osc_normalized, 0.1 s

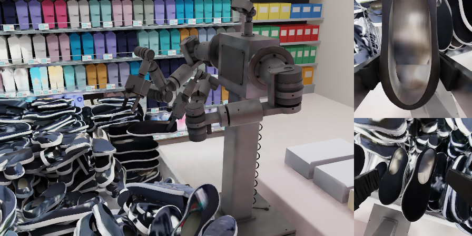R 551 -140 462, 45 13 -88, 28 -96 0, 91. L 403 77 411, 47 -14 -87, -29 -96 0, 55. Camera 943 1675 1068, -32 -88 -34, -94 34 0

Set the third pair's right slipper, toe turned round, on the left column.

[-0.024, 0.025, 0.001, -0.004, 0.000, 0.109, -0.88, 0.029, -0.024, 0.002, 0.000, -0.003, -0.111, 0.69]
